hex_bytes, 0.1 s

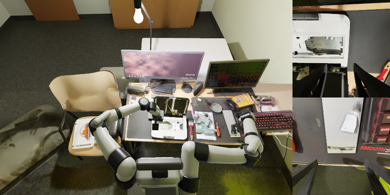R 653 1089 437, 3 100 1, 100 -3 3, 88. L 53 1011 502, 1 100 5, -100 1 8, 49. Camera 1156, -1 82 57, 100 1 0

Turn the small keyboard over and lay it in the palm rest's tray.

7FB8008588007FD81902480080080080080080074B
